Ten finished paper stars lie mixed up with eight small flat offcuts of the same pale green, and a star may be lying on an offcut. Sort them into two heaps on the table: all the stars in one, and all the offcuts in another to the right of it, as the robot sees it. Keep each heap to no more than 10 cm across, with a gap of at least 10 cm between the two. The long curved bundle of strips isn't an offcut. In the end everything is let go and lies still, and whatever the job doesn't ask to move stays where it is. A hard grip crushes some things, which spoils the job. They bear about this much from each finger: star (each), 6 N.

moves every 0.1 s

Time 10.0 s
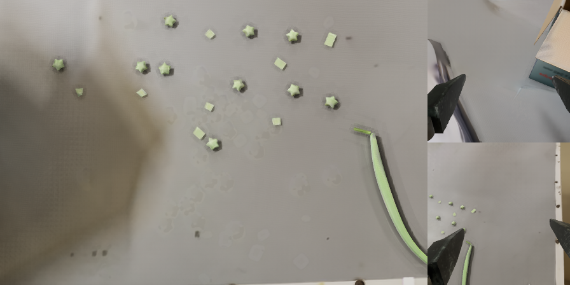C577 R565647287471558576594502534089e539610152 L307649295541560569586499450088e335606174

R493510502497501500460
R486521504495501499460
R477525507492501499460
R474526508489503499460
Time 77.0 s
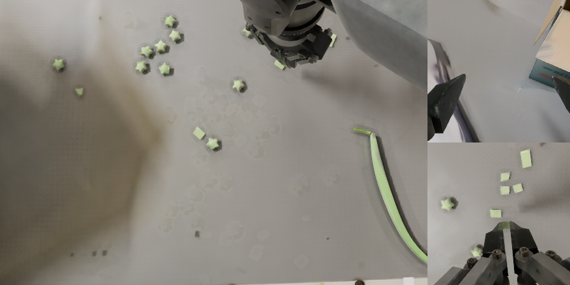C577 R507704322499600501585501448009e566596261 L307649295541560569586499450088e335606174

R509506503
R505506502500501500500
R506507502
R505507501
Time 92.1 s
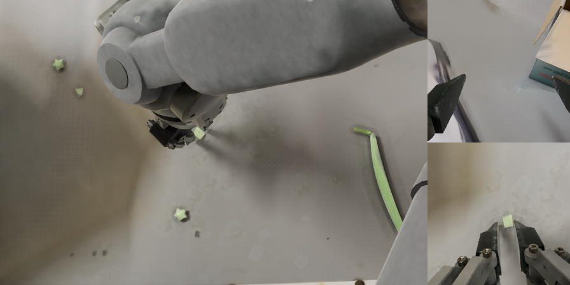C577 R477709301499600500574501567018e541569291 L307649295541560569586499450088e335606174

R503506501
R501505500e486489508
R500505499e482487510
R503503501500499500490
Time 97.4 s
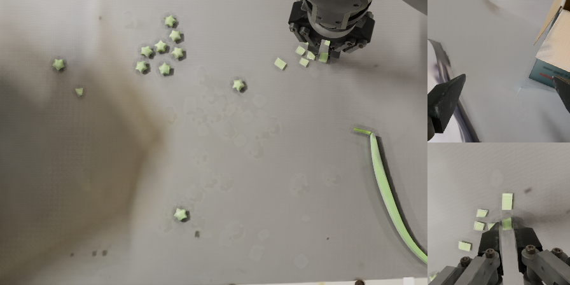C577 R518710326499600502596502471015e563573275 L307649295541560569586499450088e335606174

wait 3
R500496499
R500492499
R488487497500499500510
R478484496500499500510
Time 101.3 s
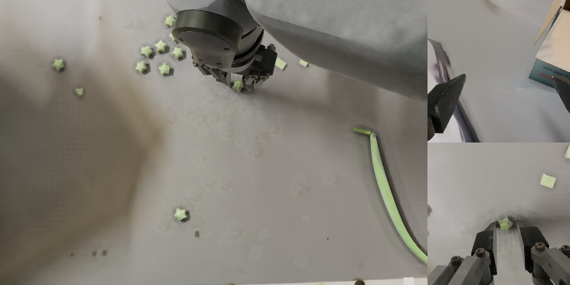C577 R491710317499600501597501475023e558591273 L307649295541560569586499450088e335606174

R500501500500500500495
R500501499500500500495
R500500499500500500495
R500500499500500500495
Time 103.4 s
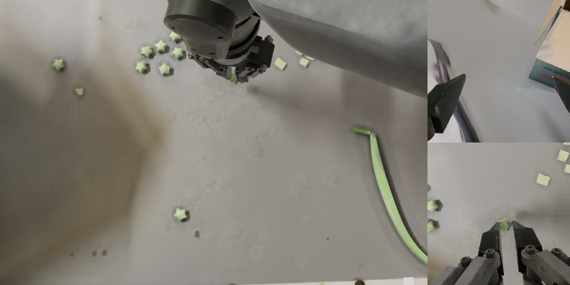C577 R489704318500600501597501475015e558591273 L307649295541560569586499450088e335606174

R475498519500501501500
R472498524e475515514
R476498522501501500500e478515510
R474500518500502500500
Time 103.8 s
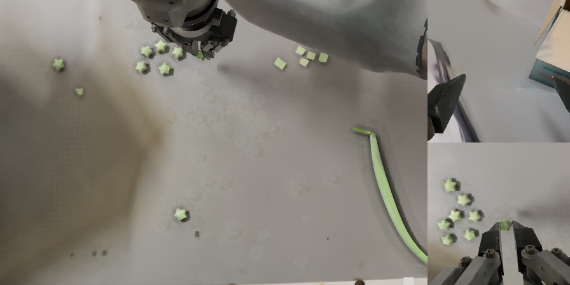C577 R479704326499600501596501473015e549595278 L307649295541560569586499450088e335606174

R473502519
R474502521500502500500
R479502519e477511508
R488500512e487509502
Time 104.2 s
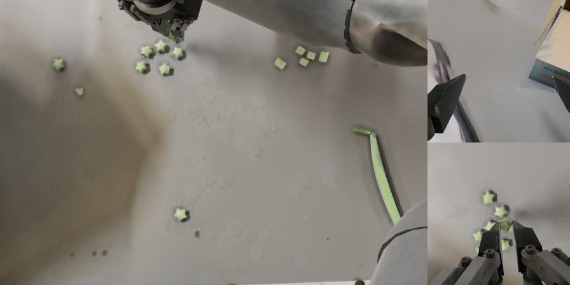C577 R470704332500600501596501471015e539598283 L307649295541560569586499450088e335606174

R488502507
R489504508500501500500
R491502507
R492503506
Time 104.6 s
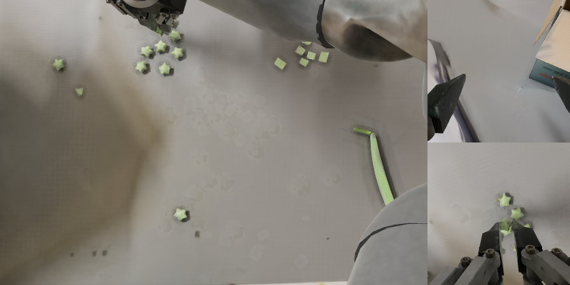C577 R467705335500600501596501470015e535600284 L307649295541560569586499450088e335606174

R492504506
R492504505
R496505503
R498506502e497507497
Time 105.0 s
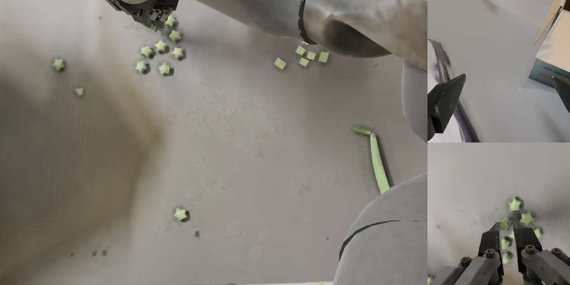C577 R465707337500600501595501470015e532601284 L307649295541560569586499450088e335606174

R498506501e497508497
R497506499500501501505
R498506500500500501505
R499504500
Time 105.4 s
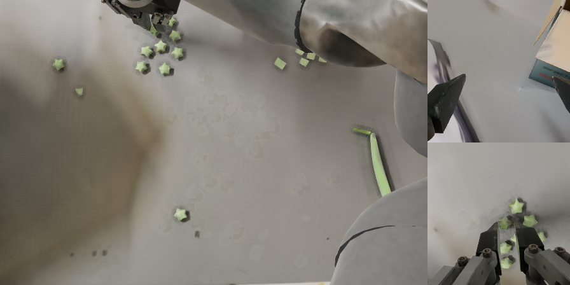C577 R465709336499600501595501470018e532603283 L307649295541560569586499450088e335606174

R500502500
hold
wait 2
R498494500500501500500
R498488500
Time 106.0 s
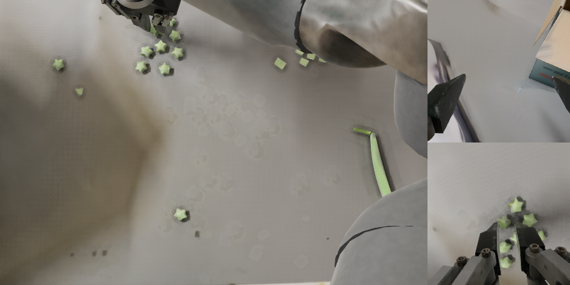C577 R464709336499600500595501470019e531603283 L307649295541560569586499450088e335606174

R486484497499510501506
R476484496497518502506
R466489493497518503505
R464494491497518503500e481517496
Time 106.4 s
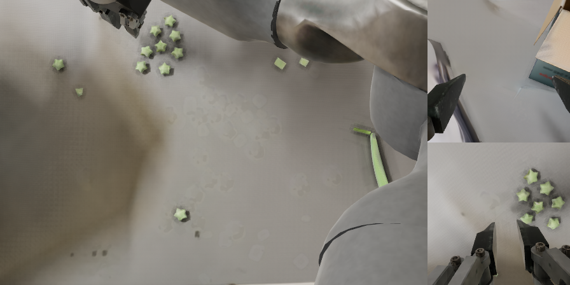C577 R455703334497600498586502448024e528605284 L307649295541560569586499450088e335606174

R466498489496518503500e481520494
R466499489496518504500
R471500491496516503500
R476501492497513503500
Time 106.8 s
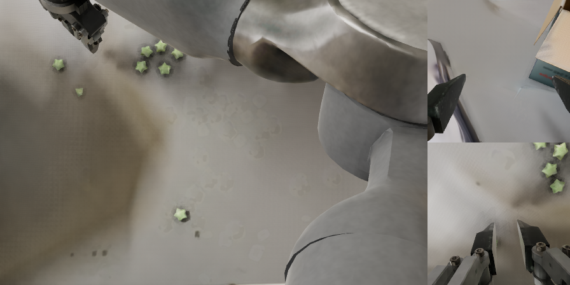C577 R444703330492600495572502430025e521610282 L307649295541560569586499450088e335606174

R486501495498507501500
R488501496499506501500
R487501496499508501500e491510495
R490501496498505501500e493509495
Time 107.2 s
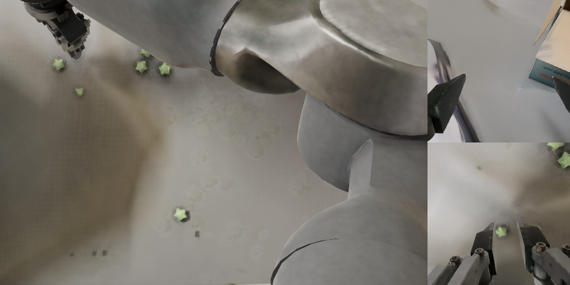C577 R439704329490599494563502423025e518613281 L307649295541560569586499450088e335606174

R490502495498504502500
R492502498499505501500
R492502497499505501500
R492501498499504501500
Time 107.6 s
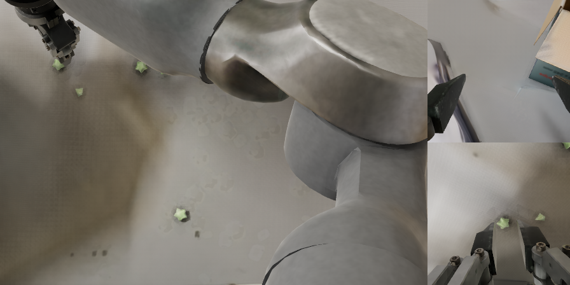C577 R435705327488599493558501419025e516615280 L307649295541560569586499450088e335606174

R494501498499504501500
R494501498499503500500
R495502498
R495503499
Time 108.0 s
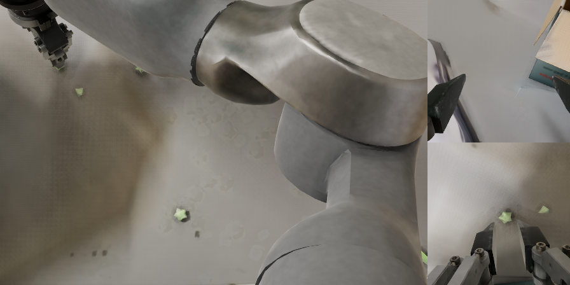C577 R433705327487599492556501417025e514616280 L307649295541560569586499450088e335606174

R497502499
hold
hold
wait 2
R500504499
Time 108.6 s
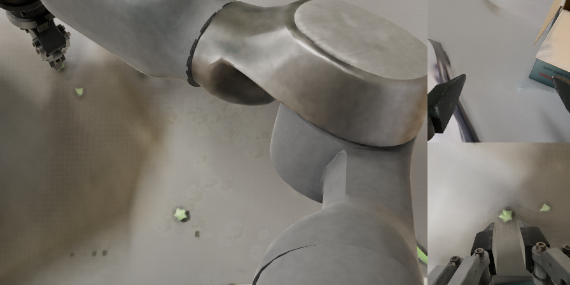C577 R433706326487599492555501417025e513616280 L307649295541560569586499450088e335606174

R500508499
R500511499
R500510499
R500507499
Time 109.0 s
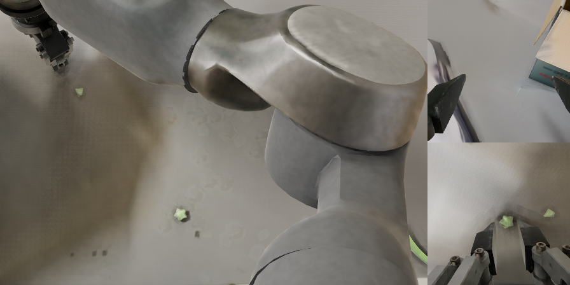C577 R433709326488599492555500417025e512617279 L307649295541560569586499450088e335606174

R500505499
R500503500500500501495
R500501500500500501495
R500500500500500500495
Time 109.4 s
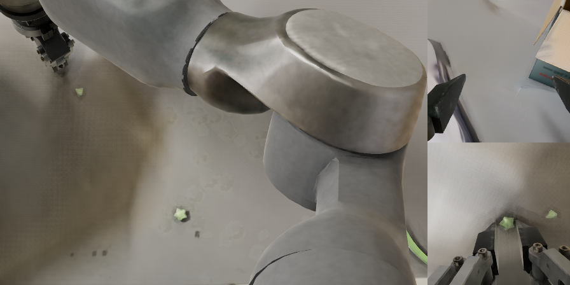C577 R432710326487599492555501417021e512617279 L307649295541560569586499450088e335606174

R501500500500500500495
R501500500500500500495
R501500500500500500495
hold
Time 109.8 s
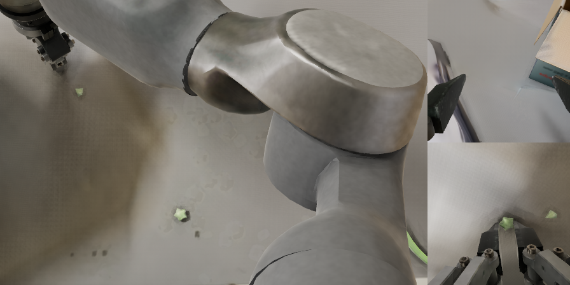C577 R432710326487599492555501417016e512617279 L307649295541560569586499450088e335606174

hold
hold
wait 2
R500496500
R500493500
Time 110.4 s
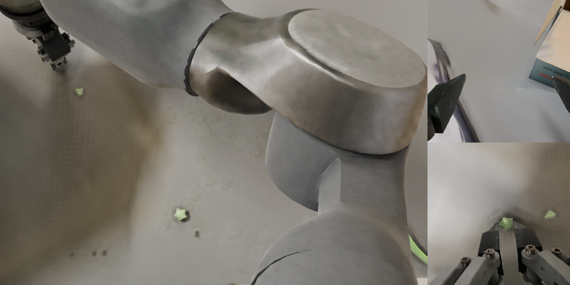C577 R433710326487599492555501417015e512617278 L307649295541560569586499450088e335606174

R500487500
R500481502
R499486503
R499493503
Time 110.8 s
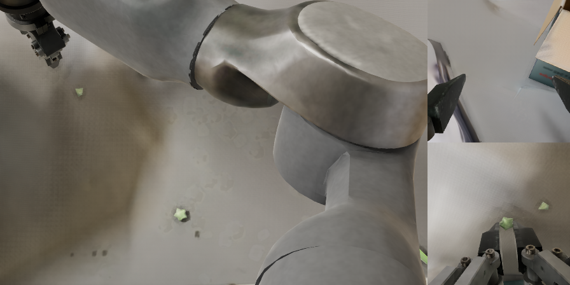C577 R432705326487599492556501417015e514616279 L307649295541560569586499450088e335606174

R500498501
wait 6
R510499502501497499500
R520498504502494497500
R531499507504492495500
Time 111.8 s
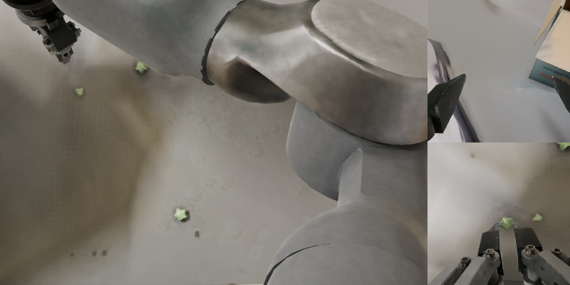C577 R436704327489599493559501419015e516615280 L307649295541560569586499450088e335606174

R534499507505490495500
R532501505504490496500
R528502505503492496500
R516502503502495497500
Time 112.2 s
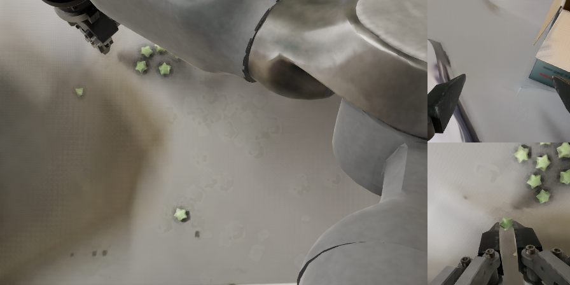C577 R449704329496600498569501427015e524612280 L307649295541560569586499450088e335606174

R512502503502496498500
R513503502502495498500
R511503502501497499500
R508503502501497499500
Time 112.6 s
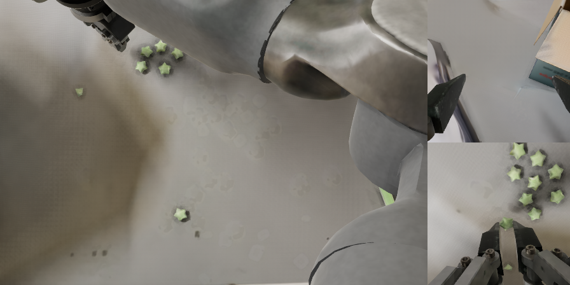C577 R453705330498600500572501431015e526611280 L307649295541560569586499450088e335606174

R508504502502496499500
R507504502502497499500e505494503
R504505501e502494504
R503505502
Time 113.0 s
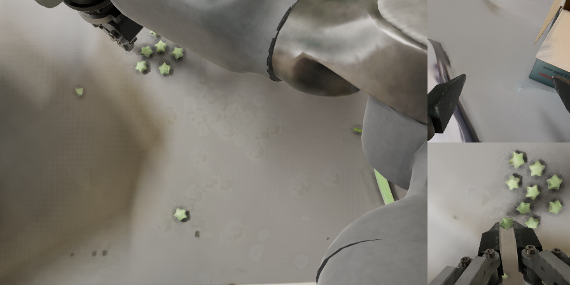C577 R456707331499600501575502433015e528610280 L307649295541560569586499450088e335606174

R502506501
R501507500500500500504
R500508499
R499507498
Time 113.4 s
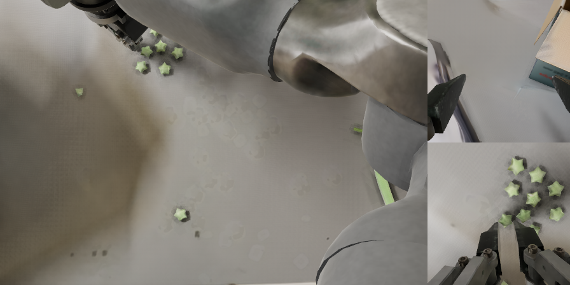C577 R457709332499600502574502433017e528610280 L307649295541560569586499450088e335606174

R498504498
R498502499
R498502499
R498502499
R499502499
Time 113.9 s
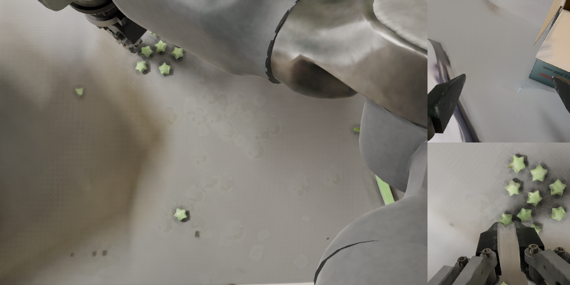C577 R456709331499600502574502433018e528610280 L307649295541560569586499450088e335606174

hold
hold
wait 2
R499494499
R499487499499502500500
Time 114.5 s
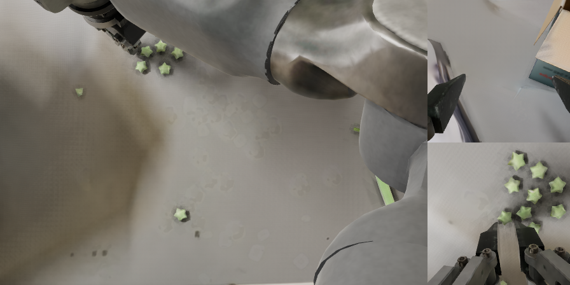C577 R456709330499600501574501433018e528611280 L307649295541560569586499450088e335606174

R491485493498510502500
R484485489498517504500
R480491483497518505500
R480496481497517505500
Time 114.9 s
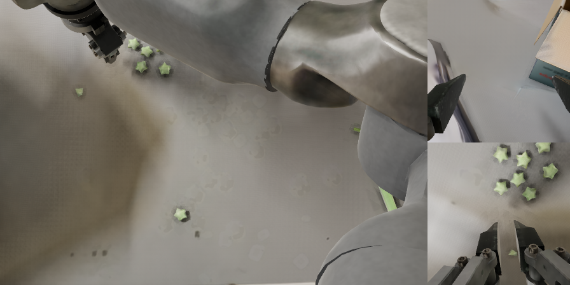C577 R450704326494600499557502418018e528612278 L307649295541560569586499450088e335606174

R489498488498510503500
R490499490498508502500
R488499490498511503500
R490500491499507502500e498511491
